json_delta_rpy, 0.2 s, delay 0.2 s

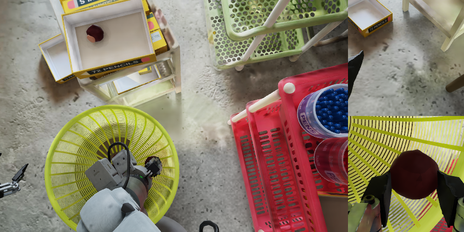R 402 -123 445, 26 -13 -96, 61 -74 27, 36. L 409 307 407, 76 -27 -59, -30 -95 5, 92. Camera 441 -205 1160, 14 3 -99, 1 -100 -3

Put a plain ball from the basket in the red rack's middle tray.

{"right": {"position": {"x": -4.0, "y": -7.6, "z": 5.4}, "rotation": {"roll": -1.1, "pitch": -0.5, "yaw": -0.4}, "grip": 0.36}}
